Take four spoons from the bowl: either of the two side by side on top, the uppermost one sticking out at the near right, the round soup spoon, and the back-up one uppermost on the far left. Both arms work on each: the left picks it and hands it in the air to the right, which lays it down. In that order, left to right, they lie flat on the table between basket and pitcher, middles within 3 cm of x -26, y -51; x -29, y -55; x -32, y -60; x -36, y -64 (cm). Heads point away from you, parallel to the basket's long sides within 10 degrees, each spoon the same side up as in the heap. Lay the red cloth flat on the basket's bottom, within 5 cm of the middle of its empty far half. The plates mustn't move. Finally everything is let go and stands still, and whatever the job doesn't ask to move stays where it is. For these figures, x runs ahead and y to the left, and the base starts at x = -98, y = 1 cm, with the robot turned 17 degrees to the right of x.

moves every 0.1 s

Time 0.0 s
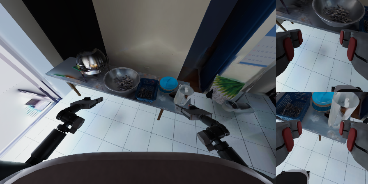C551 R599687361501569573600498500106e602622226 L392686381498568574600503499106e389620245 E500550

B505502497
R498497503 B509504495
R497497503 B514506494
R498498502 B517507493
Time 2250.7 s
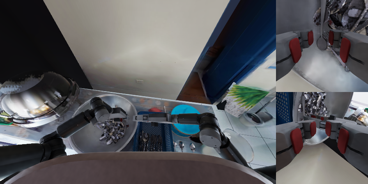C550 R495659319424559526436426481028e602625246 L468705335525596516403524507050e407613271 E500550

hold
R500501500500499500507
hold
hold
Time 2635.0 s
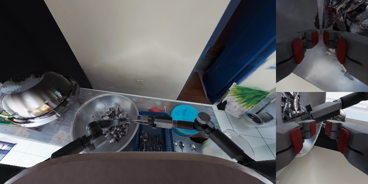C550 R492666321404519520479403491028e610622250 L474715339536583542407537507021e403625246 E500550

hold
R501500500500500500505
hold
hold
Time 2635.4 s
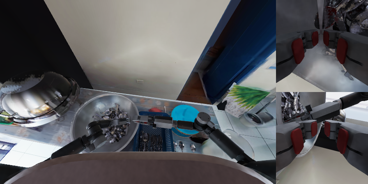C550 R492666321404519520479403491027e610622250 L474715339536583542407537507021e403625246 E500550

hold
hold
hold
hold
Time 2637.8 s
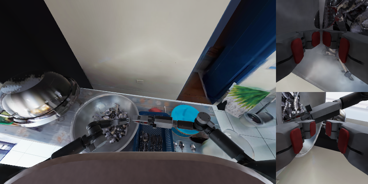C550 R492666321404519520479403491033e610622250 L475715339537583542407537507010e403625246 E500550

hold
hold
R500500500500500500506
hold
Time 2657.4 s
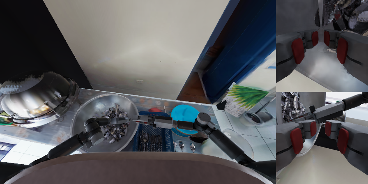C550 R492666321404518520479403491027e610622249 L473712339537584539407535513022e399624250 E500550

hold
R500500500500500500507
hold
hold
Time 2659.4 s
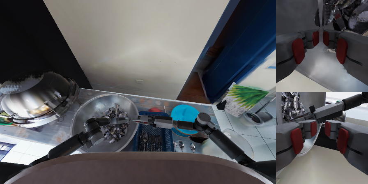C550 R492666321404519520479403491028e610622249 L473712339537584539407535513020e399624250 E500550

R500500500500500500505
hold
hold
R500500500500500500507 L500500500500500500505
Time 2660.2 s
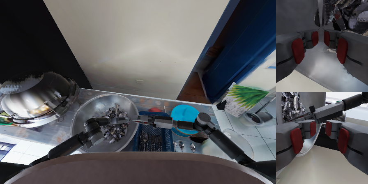C550 R492666321404519520479403491028e610622249 L473712339537584539407535513022e399624250 E500550

hold
R500500500500500500505
hold
hold
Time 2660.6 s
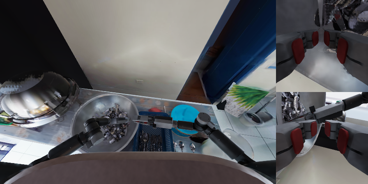C550 R492666321404519520479403491028e610622249 L473712339537584539407535513020e399624250 E500550

hold
hold
hold
hold
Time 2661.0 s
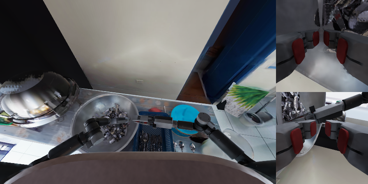C550 R492666321404519520479403491031e610622249 L473712339537584539407535513018e399624250 E500550

hold
L500500500500500500505
hold
R500500500500500500506
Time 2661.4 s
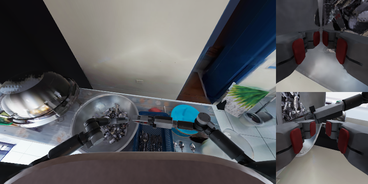C550 R492666321404519520479403491033e610622249 L473712339537584539407535513017e399624250 E500550

hold
hold
R500500500500500500507
hold
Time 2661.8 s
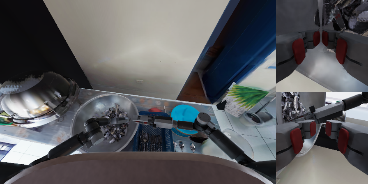C550 R492666321404519520479403491029e610622249 L473712339537584539407535513020e399624250 E500550

L500500500500500500505
hold
hold
hold
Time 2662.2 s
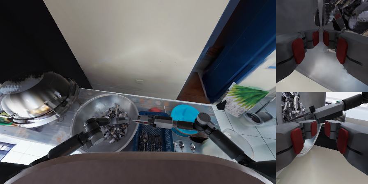C550 R492666321404519520479403491026e610622249 L473712339537584539407535513020e399624250 E500550

hold
hold
hold
L500501500501499500507
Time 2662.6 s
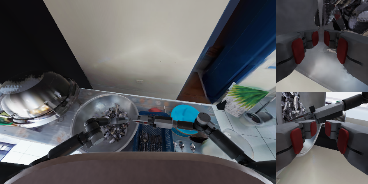C550 R492666321404519520479403491029e610622249 L473712339537584539407535513022e399624250 E500550

hold
L501501500
L501501501500500500505
R500500500500500500506
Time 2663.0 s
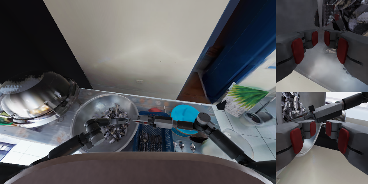C550 R492666321404519520479403491033e610622249 L473713339537584540407535512024e400624249 E500550

hold
L501501500
R501501500500500500507 L500502500500500500505
hold
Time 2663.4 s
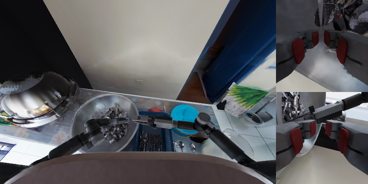C550 R492666321404519520479403491028e610622249 L473713339537584540407535512020e400624249 E500550

L500501500
R500500500500500500505 L501501500500500500505
L501502500
hold
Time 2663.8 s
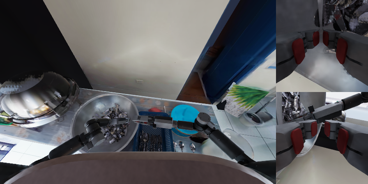C550 R492666321404519520479403491029e610622249 L473713339537584540407535512021e400624249 E500550

hold
hold
L500501501
L500502500
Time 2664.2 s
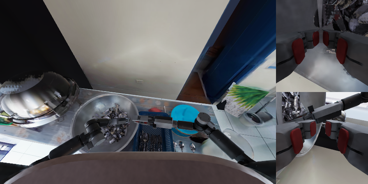C550 R492666321404519520479403491031e610622249 L473714339537584540407535512019e400624249 E500550

L501502500500500500505
hold
hold
R500500500500500500506 L500501500
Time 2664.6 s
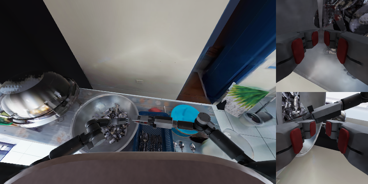C550 R492666321404519520479403491033e610622249 L474714339537584540407535512023e400624249 E500550

hold
L500502500
R500500500500500500507
hold
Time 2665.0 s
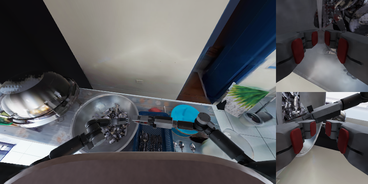C550 R492666321404519520479403491028e610622249 L474715339537584540407535512024e400624249 E500550

L501501500
R500500500500500500505
L500501500
L500502500
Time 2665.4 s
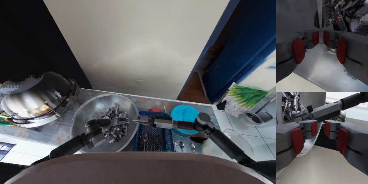C550 R492666321404519520479403491028e610622249 L474715339537584540407535512022e401624249 E500550

R500500500500500500505
hold
L501501500
L501502500
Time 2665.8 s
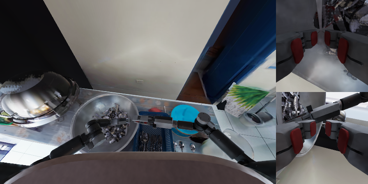C550 R492666321404519520479403491031e610622249 L474715339537584540407535512024e401624249 E500550

hold
L500501500500500500506
L500502500
R500500500500500500506
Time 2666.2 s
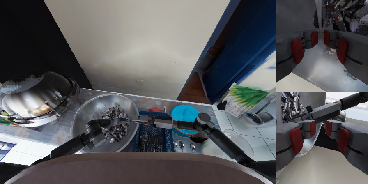C550 R492666321404519520479403491032e610622249 L474715340537584540407536512021e401624249 E500550

hold
hold
R500500500500500500505
hold
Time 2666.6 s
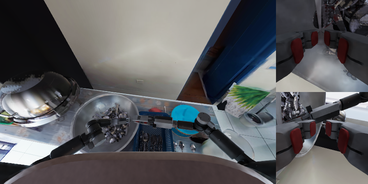C550 R492666321404519520479403491032e610622249 L474715340537584540407536512022e401624249 E500550

L500499499
L500498499
R500500500500500500506
hold
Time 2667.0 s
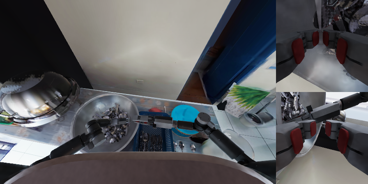C550 R492666321404519520479403491031e610622249 L474715339537584540407536512019e401624249 E500550

hold
R500501500500500500506 L500500501
L499499502
hold
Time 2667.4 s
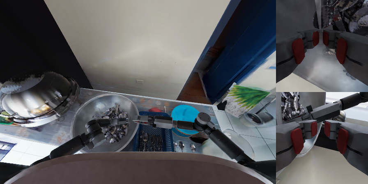C550 R492666321404519520479403491029e610622249 L474715339537584540407536512022e401624249 E500550

R500500500500500500506 L500500501500500500505
L500500502
L500500502
hold
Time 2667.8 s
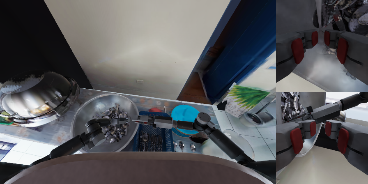C550 R492666321404519520479403491032e610622249 L474715340537584540407536512024e401624249 E500550

hold
hold
hold
R500500500500500500505
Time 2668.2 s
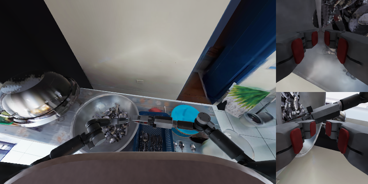C550 R492666321404519520479403491030e610622249 L474715340537584540407536512023e401624249 E500550

hold
hold
R500500500500500500506 L500500500500500500505
hold
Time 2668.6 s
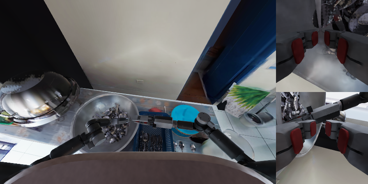C550 R492666321404519520479403491027e610622249 L474715340537584540407535512022e401624249 E500550

hold
R500500500500500500507
hold
hold
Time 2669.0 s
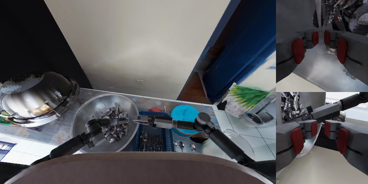C550 R492666321404519520479403491028e610622249 L474715340537584540407536512021e401624249 E500550

R500500500500500500505
hold
hold
hold
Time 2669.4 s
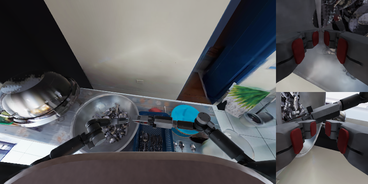C550 R492666321404519520479403491031e610622249 L474715340537584540407536512021e401624249 E500550

hold
L501500500500500500505
hold
R500500500500500500507
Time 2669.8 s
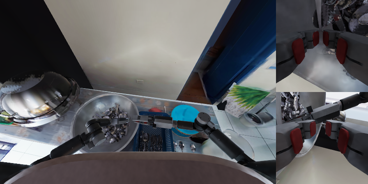C550 R492666321404519520479403491031e610622249 L474715340537584540407536512021e401624249 E500550

hold
hold
R500500500500500500506
hold
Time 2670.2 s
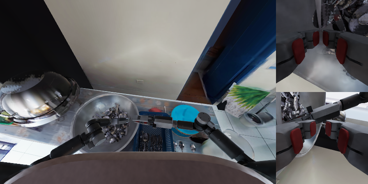C550 R492666321404519520479403491028e610622249 L474715340537584540407536512022e401624249 E500550

L500500500500500500505
R500500500500500500505
L499500501
L499500502499501500505
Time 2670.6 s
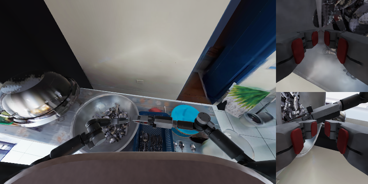C550 R492666321404519520479403491028e610622249 L474715340538584540407536512023e401624250 E500550

hold
L499500503
hold
L500500501
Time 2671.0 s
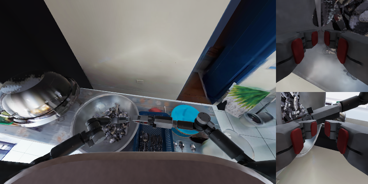C550 R492666321404519520479403491029e610622249 L474715341538584539407536512022e400623251 E500550

R501500500500500500506
hold
hold
R500501500500500500507
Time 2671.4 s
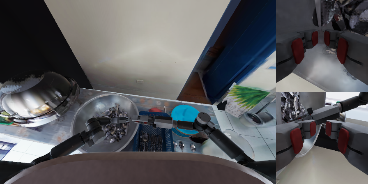C550 R492666321404519520479403491032e610622249 L474715341538584539407536512022e400623251 E500550

hold
hold
R500500500500500500505
hold
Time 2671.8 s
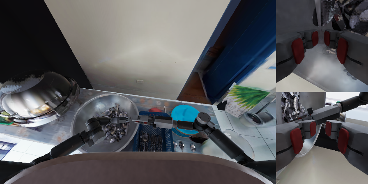C550 R492666321404519520479403491032e610622249 L474715341538584539407536512023e400623251 E500550

hold
hold
hold
hold
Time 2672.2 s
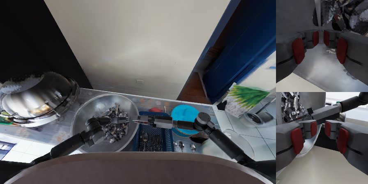C550 R492666321404519520479403491027e610622249 L474715341538584539407536512020e400623251 E500550

hold
R500500500500500500506 L500500500500500500505
hold
hold
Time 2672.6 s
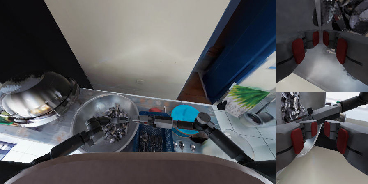C550 R492666321404519520479403491028e610622249 L474715341538584539407536512022e400623251 E500550

R500500500500500500506
hold
hold
R500500500500500500506
